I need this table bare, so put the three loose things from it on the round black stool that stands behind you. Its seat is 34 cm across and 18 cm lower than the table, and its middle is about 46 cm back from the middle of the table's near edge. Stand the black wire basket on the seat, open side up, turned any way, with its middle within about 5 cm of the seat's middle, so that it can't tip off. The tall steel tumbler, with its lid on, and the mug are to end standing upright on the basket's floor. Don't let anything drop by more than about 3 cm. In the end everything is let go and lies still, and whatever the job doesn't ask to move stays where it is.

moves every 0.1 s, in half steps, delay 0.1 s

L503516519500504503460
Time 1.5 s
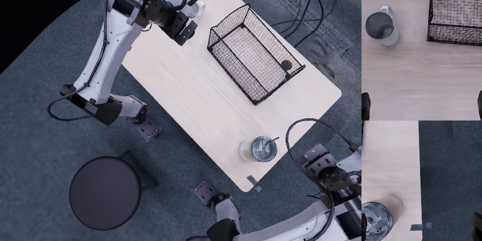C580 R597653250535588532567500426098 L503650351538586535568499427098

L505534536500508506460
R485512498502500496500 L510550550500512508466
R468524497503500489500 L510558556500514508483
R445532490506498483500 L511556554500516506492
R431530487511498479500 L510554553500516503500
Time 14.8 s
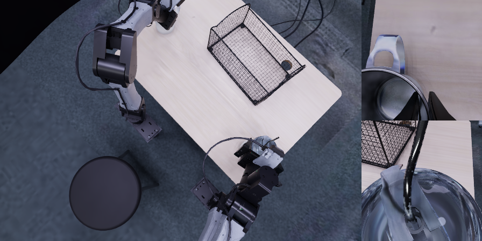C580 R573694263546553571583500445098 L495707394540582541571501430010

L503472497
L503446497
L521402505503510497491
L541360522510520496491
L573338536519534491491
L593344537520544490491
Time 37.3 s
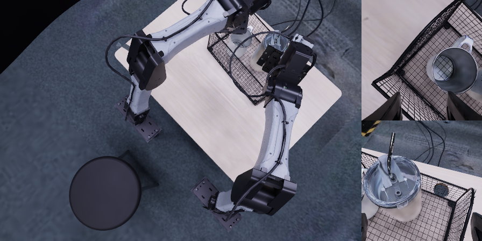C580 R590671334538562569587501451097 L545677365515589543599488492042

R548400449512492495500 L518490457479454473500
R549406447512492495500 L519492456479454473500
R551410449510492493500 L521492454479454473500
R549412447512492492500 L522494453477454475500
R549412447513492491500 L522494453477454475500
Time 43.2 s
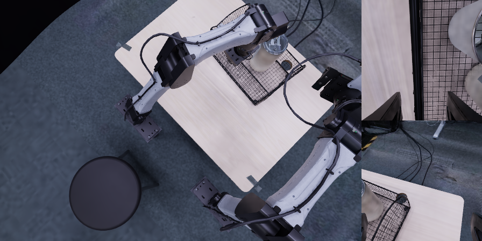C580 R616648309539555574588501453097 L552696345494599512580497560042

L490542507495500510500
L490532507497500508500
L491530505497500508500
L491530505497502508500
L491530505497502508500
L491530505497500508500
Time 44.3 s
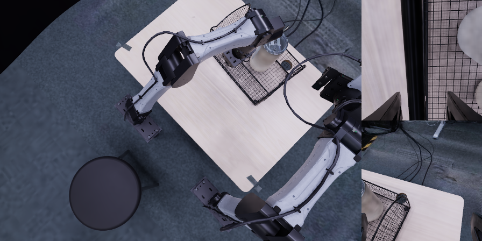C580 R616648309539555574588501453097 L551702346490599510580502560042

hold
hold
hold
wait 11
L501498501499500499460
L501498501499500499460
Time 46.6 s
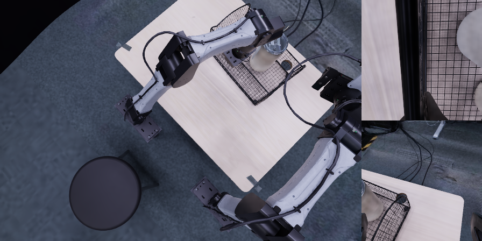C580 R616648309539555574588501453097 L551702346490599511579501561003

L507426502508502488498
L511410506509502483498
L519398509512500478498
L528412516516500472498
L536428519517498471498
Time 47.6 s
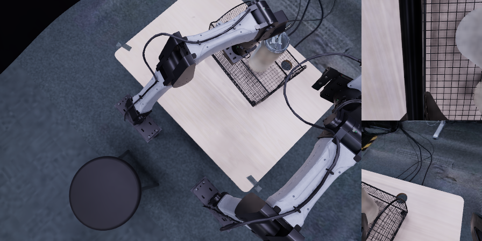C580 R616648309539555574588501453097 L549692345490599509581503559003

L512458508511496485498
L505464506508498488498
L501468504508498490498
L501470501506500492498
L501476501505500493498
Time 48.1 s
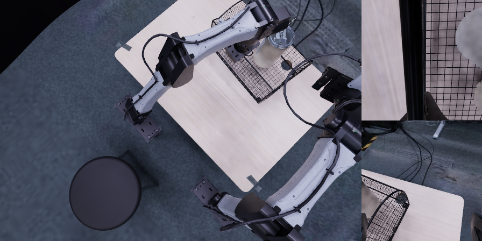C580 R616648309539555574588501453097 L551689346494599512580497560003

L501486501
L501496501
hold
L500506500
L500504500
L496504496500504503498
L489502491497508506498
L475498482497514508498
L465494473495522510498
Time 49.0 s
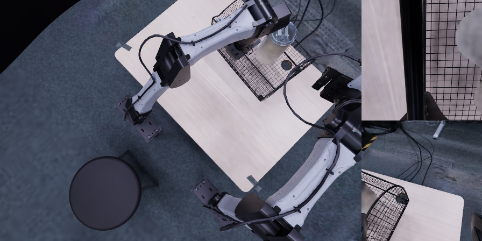C580 R616648309539555574588501453097 L550686346496599514581494559003

L450492459495530510498
L446494452497536508498
L439496442497546508498
L434500436495552510498
L430504431494556511498
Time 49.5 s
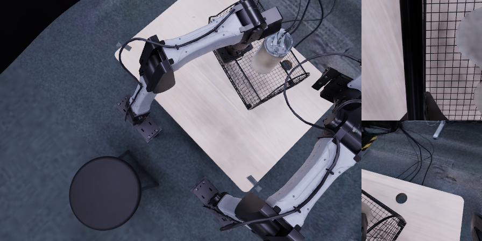C580 R616648309539555574588501453097 L542681339499599516589494544003

L431506430494556511498
L436512429492556510498
L438516429492556510498
L439520426491558511498
L441522423491558514498
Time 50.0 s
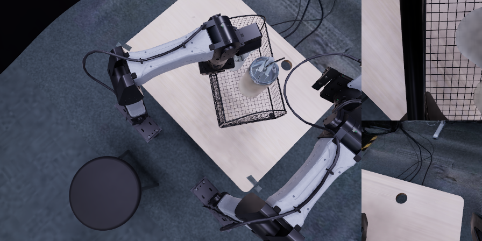C580 R616648309539555574588501453097 L528676327505598518599493512003

L444528421491556514498
L445532418488554514498
L443536416488552516498
L445538415488552516498
L443542414486548518498
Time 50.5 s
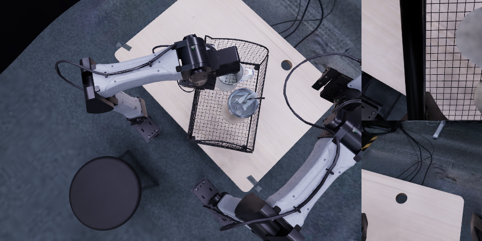C580 R616648309539555574588501453097 L516674312513597519596493474003

L443546414488546519498
L443550414486542521498
L443552414488540522498
L442552415488538522498
L442552415489536524498
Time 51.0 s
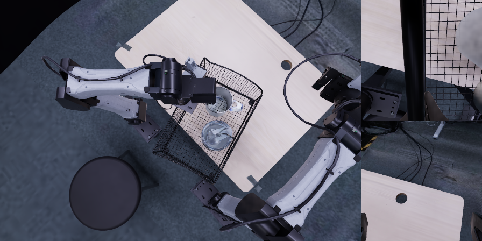C580 R616648309539555574588501453097 L506675298518597516585493448003

L440550416490532522498
L438550416492530524498
L440550425493524525498
L438548429497522527498
L436548429500520527498
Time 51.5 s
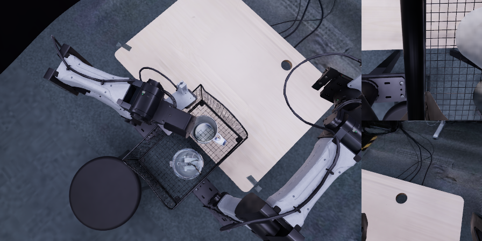C580 R616648309539555574588501453097 L495677282522597507565491424003

L442544439502516526498
L438542443503514524498
L432542443507516523498
L440540452509512522498
L437540454512512522498
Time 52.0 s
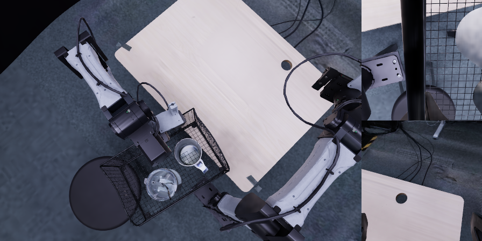C580 R616648309539555574588501453097 L485678270522598499549489413003

L431538454515514519498
L437538457519512518498
L438540459520516517498
L440538460521518514498
L443538458519528509498
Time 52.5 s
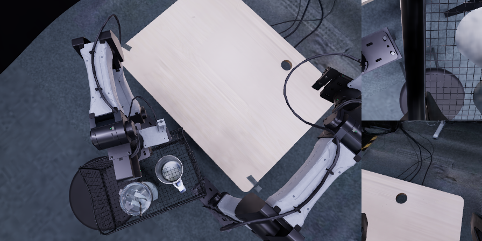C580 R616648309539555574588501453097 L472680261517598495531490406003

L447540453518534508498
L456546454518540505498
L461550460521544505498
L468556464524548503498
L470562470525552501498
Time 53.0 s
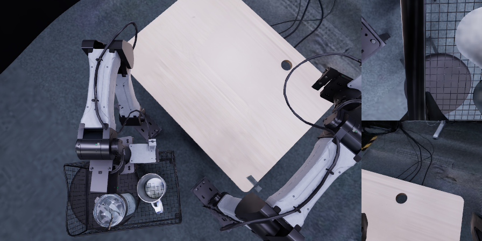C580 R616648309539555574588501453097 L464682250516598488506487401003

L473566470527556500498
L474570475527558500498
L476572473528560501498
L476574473528560501498
L473576473528560501498
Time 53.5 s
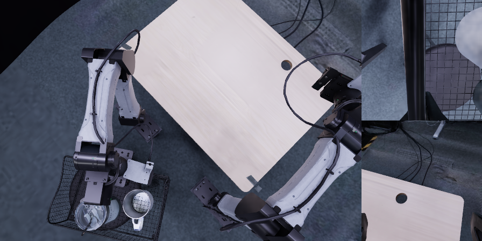C580 R616648309539555574588501453097 L461686242515598483476487404003

L470578473528562501498
L467580473528562501498
L466582474528562504498
L463584474528562504498
L460584477529562506498
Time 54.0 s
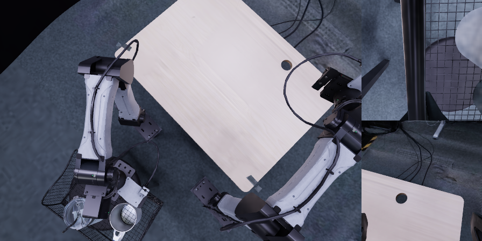C580 R616648309539555574588501453097 L459692231514597479441491420003

L454586477529562506498
L452588476529562509498
L446586473528562510498
L442584472526562511498
L435586473528564513498
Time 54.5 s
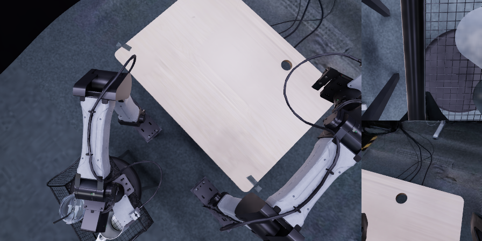C580 R616648309539555574588501453097 L455700221513597478417499445003

L431586468525564515498
L429590470523560517498
L428594474523554520498
L431606487525546518498
L435620497526540520498
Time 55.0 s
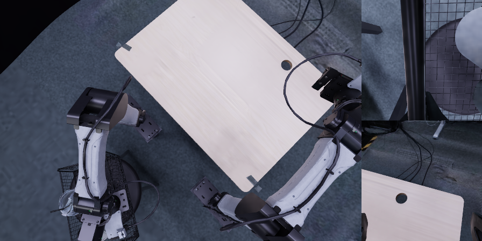C580 R616648309539555574588501453097 L449711210510597477404504473003

L439626507526536520498
L448636526529526520498
L455646546533520519498
L463630563539514519498
L468620572540512518498
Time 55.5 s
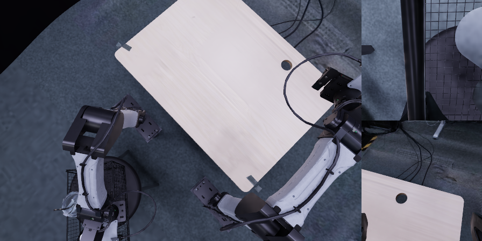C580 R616648309539555574588501453097 L445724202508596472401504485003

L467610571536512519498
L466608563532510520498
L467612565533508521498
L468612572536508519498
L469604576536508519498
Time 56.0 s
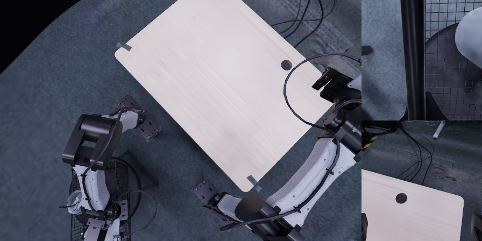C580 R616648309539555574588501453097 L445731201508596472401504487003

L471600578537506517498
L471594575535506517498
L469594574533506516498
L472592574533506516498
L475588577535506514498
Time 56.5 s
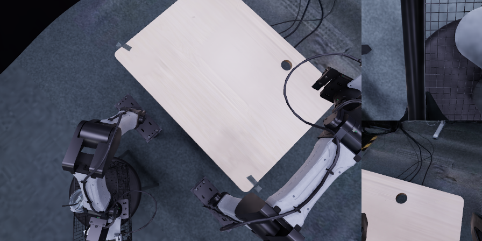C580 R616648309539555574588501453097 L444735201508596473401505488003

L476590578535504514498
L476592578533504513498
L478590577533504513498
L480584580535504514498
L482578581535504514498
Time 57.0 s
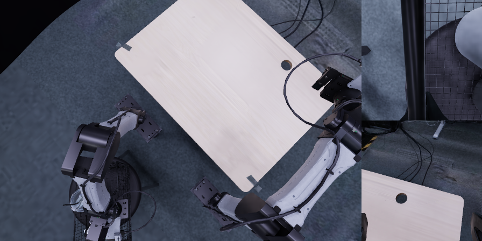C580 R616648309539555574588501453097 L443739201508596473401505488003

L480576580535502514498
L479576578535504514498
L481574577535502514498
L481568574532504514498
L484550557524504511498
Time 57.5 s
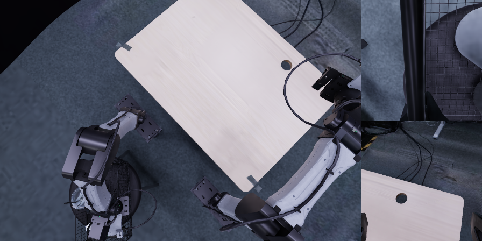C580 R616648309539555574588501453097 L443744207506598481401504488003

L486528535514504509498
L491516519510504505498
L494514517508504503498
L495512515507504502498
L498510513506502500498
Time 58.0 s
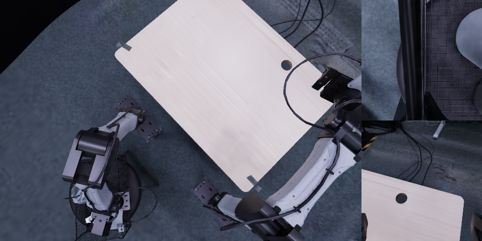C580 R616648309539555574588501453097 L441746209502599485401501488003

L499508511
L501508510
L501508510
L501506507
L501506507
L503506506501502499540
L503506506501502499540
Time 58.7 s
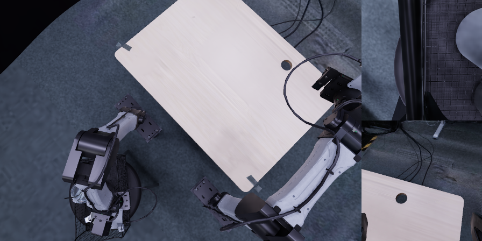C580 R616648309539555574588501453097 L440747210500599487401498489019

L508504503502500496540
L517494492496498493534
L518492487495496491524
L516494488495496494508
L513494488495498494500
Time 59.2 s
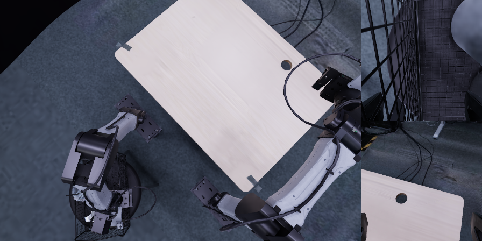C580 R616648309539555574588501453097 L439748212499599490400498491075

L510494491496498496500
L508494490
L505464493
L502434496
L499390490493498501500
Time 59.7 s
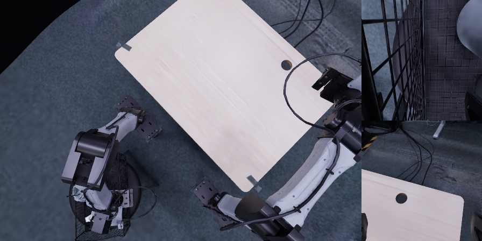C580 R616648309539555574588501453097 L441747215502600494400502491075

L494360476486500502500
L490346471484500503500
L490348477486500505500
L491396478487500504500
L491442478487500504500
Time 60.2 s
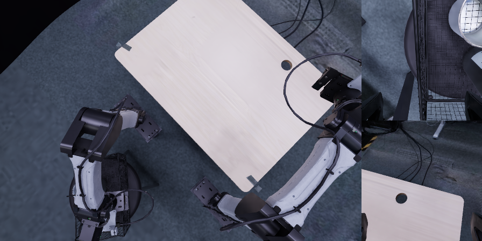C580 R616648309539555574588501453097 L441721215502600491400501491075

L492478485493500504500
L493484493
L493484493
L493484493
L493484493
L493486493
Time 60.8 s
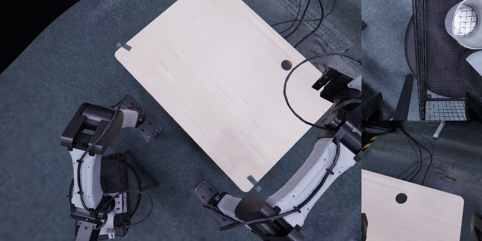C580 R616648309539555574588501453097 L440719214502599489400501491075

L495490494
L496494498
hold
hold
hold
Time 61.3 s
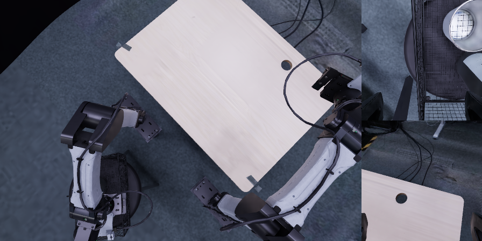C580 R616648309539555574588501453097 L440718213502599487400500491075

hold
hold
hold
hold
hold
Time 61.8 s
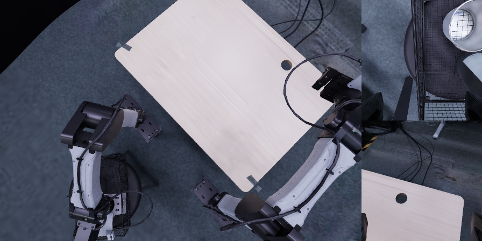C580 R616648309539555574588501453097 L440718213501599487400500491075

hold
hold
hold
hold
hold
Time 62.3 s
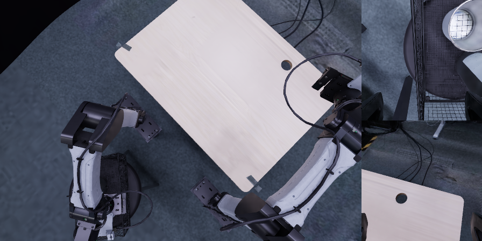C580 R616648309539555574588501453097 L440718213501599487400500491075

done
